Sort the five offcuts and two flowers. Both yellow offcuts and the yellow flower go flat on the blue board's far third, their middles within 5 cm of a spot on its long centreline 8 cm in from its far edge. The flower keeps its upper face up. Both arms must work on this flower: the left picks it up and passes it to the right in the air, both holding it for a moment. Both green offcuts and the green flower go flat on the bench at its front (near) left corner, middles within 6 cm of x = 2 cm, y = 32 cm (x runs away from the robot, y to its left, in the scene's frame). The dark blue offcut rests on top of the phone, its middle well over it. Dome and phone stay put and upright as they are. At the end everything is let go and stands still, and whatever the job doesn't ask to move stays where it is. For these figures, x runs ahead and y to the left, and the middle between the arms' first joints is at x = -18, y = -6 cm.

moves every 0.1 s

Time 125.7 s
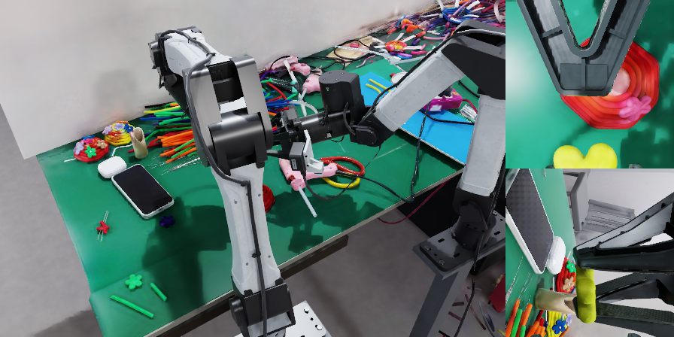C543 R498657430404522485478403496032 L490660428544590506517498402027

R489502497 L501498501
R488498501 L501498501
R488496502 L501498501
R488497501
R491497501
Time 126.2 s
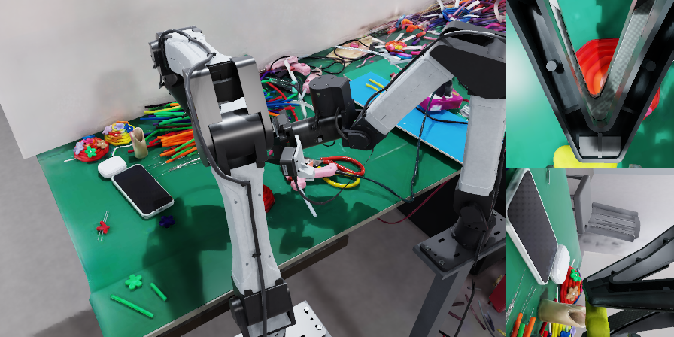C543 R495658429404523485477403496032 L490660428544590506517498401027

R492497502
R491497502
R489497501
R490497501
R493496502
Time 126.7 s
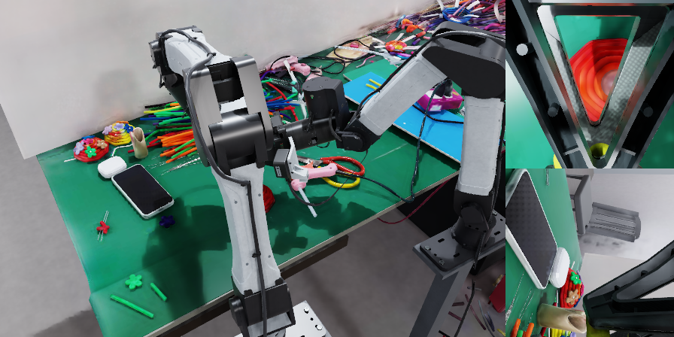C543 R491659429404523485477403496032 L490660429544590506517498401027

R496496502
R497496502
R497496502
R497496502
R497496502
R497495502
R498496501
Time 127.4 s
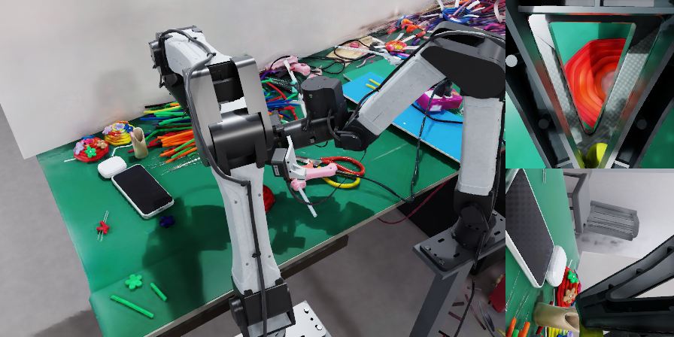C543 R491659429404523485478403496032 L490660429544590506517498401027

R499498501
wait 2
R500499500500500500495
R500499500500500500495
R500499501500500500490
R499499500500500500490
